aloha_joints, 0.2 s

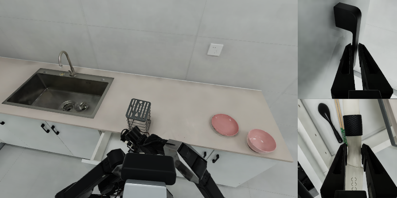R joints 60 134 -96 23 -6 -4, 286 88 60, 36 37 -86, 84 -52 13, 18. L joints -62 146 -7 -58 31 36, 169 205 -131, 48 14 -87, -88 9 -47, 8. Camera -94 -4 876, 68 3 -74, 7 -100 2
[-1.081, 2.551, -0.125, -1.014, 0.543, 0.631, 0.09, 1.051, 2.337, -1.684, 0.408, -0.109, -0.076, 0.19]

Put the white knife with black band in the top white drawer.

[-1.081, 2.551, -0.125, -1.014, 0.543, 0.631, 0.00, 1.056, 2.526, -1.859, 0.283, -0.132, -0.096, 0.00]
